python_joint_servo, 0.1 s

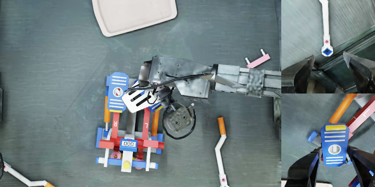R joints -9 20 1 11 68 -136, 31 -28 87, -17 3 -99, -55 83 12, 45. L joints -59 -21 52 0 58 -25, -167 370 75, 0 0 -100, -82 57 0, 54. Camera 3 6 871, 3 -2 -100, 0 -100 2
right.servo_j([-0.165, 0.342, 0.022, 0.187, 1.194, -2.374])
right.gripper.move(0.045)
left.servo_j([-1.026, -0.360, 0.910, -0.007, 1.016, -0.435])
left.gripper.move(0.054)

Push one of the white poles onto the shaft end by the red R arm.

right.servo_j([-0.189, 0.351, 0.047, 0.236, 1.169, -2.414])
right.gripper.move(0.033)
